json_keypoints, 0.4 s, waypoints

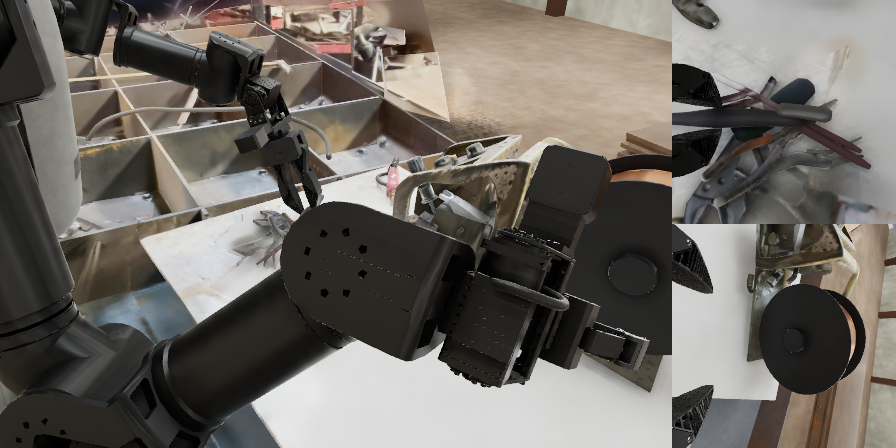R 491 -452 249, 77 30 -57, 38 -92 3, 92. L 508 209 42, 21 -32 -93, -67 65 -37, 22. Camera 66 -740 641, 40 75 -52, 88 -47 0
{"right": {"points": [399.3, -487.6, 317.5, 469.9, -400.0, 247.5, 512.5, -503.9, 250.7]}, "left": {"points": [482.7, 247.1, 153.3, 493.8, 222.5, 34.5, 521.4, 195.6, 50.0]}}

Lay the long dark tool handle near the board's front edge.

{"left": {"points": [482.4, 246.8, 161.5, 500.7, 215.4, 46.7, 514.0, 202.5, 54.1]}}
